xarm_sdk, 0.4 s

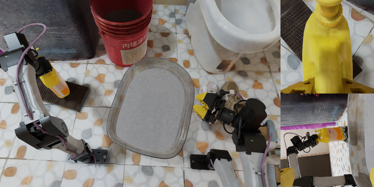R 203 -175 308, 50 85 -18, -10 -15 -98, 79. L 334 499 283, 38 26 -89, 59 -81 2, 24. Camera -49 47 922, 42 1 -91, 5 -100 1
right.set_servo_cartesian([202.9, -174.5, 307.8, -100.6, 0.7, -30.6])
right.set_gripper_position(711)
left.set_servo_cartesian([334.2, 498.7, 283.5, 178.8, -27.4, 36.7])
left.set_gripper_position(216)

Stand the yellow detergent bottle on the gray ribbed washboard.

right.set_servo_cartesian([202.9, -174.5, 308.0, -100.5, 0.6, -30.6])
right.set_gripper_position(716)
left.set_servo_cartesian([357.2, 581.2, 327.4, 175.6, -38.4, 56.8])
left.set_gripper_position(0)
